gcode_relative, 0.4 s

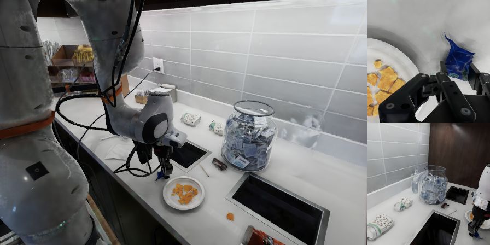R 353 99 12, 0 0 -100, 36 93 0, 32. Camera 26 -349 550, 61 63 -48, 72 -70 -1

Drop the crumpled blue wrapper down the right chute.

G91 G1 X-0.3 Y-1.1 Z15.4 A0.0 B0.0 C0.0 S32.2
